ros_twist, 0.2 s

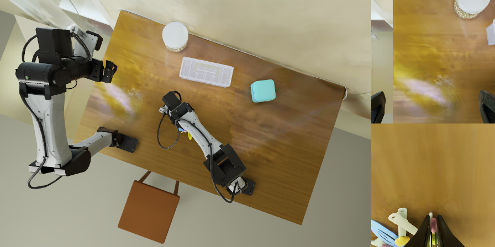R 209 33 13, 0 0 -100, 99 -12 0, 7. L 271 345 308, 46 0 -89, 2 -100 1, 98. Camera 157 -3 942, 3 2 -100, 34 -94 -1

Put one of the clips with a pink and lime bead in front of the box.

right_twist: {linear: {x: 0.011, y: 0.015, z: 0.074}, angular: {x: 0.01, y: -0.03, z: 0.00}}
right_gripper: {position: 0.004}
left_twist: {linear: {x: 0.000, y: 0.000, z: 0.000}, angular: {x: 0.00, y: 0.00, z: 0.00}}
left_gripper: {position: 0.098}
